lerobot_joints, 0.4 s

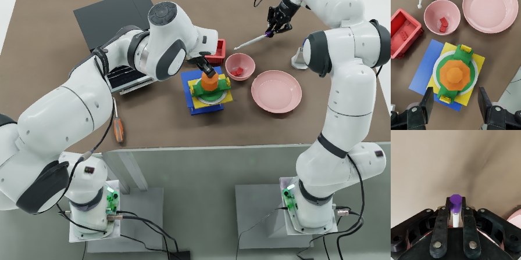R joints 7 32 -10 -89 30 107 49, 644 -307 58, -18 40 -90, -89 -46 -2, 20. L joints -14 -27 -38 -132 -26 131 21, 328 -20 265, 21 -31 -93, -83 -56 0, 58. Camera -317 18 1165, 42 0 -91, -2 -100 -1
{"right_j1.pos": 7.1, "right_j2.pos": 32.4, "right_j3.pos": -10.2, "right_j4.pos": -88.7, "right_j5.pos": 29.8, "right_j6.pos": 106.5, "right_j7.pos": 49.1, "right_grip.pos": 22, "left_j1.pos": -14.0, "left_j2.pos": -27.0, "left_j3.pos": -37.9, "left_j4.pos": -131.7, "left_j5.pos": -25.7, "left_j6.pos": 130.8, "left_j7.pos": 21.2, "left_grip.pos": 66}

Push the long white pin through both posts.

{"right_j1.pos": 8.8, "right_j2.pos": 20.7, "right_j3.pos": -12.0, "right_j4.pos": -99.0, "right_j5.pos": 28.2, "right_j6.pos": 106.2, "right_j7.pos": 54.1, "right_grip.pos": 0, "left_j1.pos": -13.4, "left_j2.pos": -25.8, "left_j3.pos": -38.2, "left_j4.pos": -130.7, "left_j5.pos": -25.1, "left_j6.pos": 130.8, "left_j7.pos": 20.8, "left_grip.pos": 66}
